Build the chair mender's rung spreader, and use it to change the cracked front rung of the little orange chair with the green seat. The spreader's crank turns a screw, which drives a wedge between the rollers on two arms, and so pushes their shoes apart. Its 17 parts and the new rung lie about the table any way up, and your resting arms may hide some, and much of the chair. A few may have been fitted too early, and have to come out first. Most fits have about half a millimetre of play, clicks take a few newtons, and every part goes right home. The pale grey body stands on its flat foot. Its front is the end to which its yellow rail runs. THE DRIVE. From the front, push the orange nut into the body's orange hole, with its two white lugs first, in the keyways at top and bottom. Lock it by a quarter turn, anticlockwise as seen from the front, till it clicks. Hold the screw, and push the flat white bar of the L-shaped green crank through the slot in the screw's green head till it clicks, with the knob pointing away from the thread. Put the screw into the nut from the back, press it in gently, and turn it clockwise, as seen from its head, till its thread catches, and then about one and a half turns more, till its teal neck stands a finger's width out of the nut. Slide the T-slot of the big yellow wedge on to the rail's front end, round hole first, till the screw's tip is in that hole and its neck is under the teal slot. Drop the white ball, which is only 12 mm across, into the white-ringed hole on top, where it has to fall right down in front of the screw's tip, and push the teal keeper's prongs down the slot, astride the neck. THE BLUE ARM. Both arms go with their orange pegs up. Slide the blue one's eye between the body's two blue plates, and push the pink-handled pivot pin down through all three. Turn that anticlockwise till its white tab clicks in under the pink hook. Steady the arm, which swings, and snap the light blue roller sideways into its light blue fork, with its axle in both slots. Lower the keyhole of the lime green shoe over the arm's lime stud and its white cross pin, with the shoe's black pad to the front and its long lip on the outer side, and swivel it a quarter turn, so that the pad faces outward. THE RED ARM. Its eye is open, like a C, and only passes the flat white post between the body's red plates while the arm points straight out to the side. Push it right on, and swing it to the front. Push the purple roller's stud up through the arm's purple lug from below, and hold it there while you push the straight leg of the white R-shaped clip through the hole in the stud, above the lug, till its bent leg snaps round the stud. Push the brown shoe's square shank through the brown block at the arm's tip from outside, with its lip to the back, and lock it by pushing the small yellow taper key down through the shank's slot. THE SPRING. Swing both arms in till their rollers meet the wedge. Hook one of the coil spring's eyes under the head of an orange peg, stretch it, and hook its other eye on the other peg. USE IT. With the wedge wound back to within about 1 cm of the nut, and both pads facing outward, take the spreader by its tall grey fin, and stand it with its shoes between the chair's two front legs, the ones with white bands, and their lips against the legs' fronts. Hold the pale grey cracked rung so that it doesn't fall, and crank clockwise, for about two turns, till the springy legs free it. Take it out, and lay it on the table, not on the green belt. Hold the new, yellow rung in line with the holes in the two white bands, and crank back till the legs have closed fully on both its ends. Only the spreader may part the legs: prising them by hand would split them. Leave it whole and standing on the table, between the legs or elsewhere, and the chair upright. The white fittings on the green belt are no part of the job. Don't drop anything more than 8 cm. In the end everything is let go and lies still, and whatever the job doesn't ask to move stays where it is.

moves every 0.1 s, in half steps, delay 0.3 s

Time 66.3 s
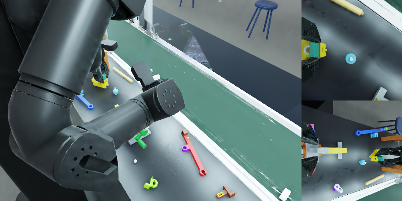C541 R483643402459571557581499559026e464564300 L442663475516598493462500407030e375544494

L502466494
L506464494
L504478498
L502482497
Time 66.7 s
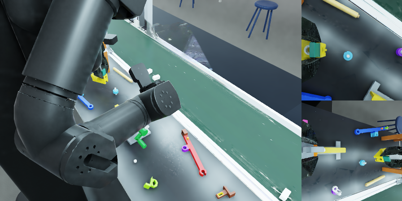C541 R482646405459571557581499559026e464566303 L443655474516598493462500408030e374540496

L502482497
L503482495
L502484497
L502484497
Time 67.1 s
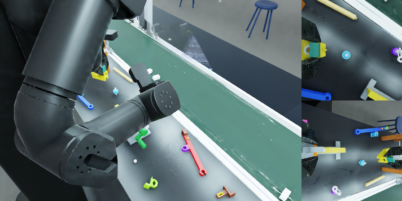C541 R482646405459571557581499559026e464566303 L444651473516598493462500408030e374538497

L502484497
L502484497
L503488499
R500500500500502500474e509498494 L500494500
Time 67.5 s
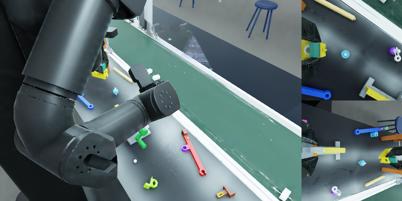C541 R481646405459571557581499559026e464566303 L444648472516598493462500408030e374536498

R500500500500502500474e509498494 L501498498
R499500497498500499483
R504500501500500500489
R504500501500500500489
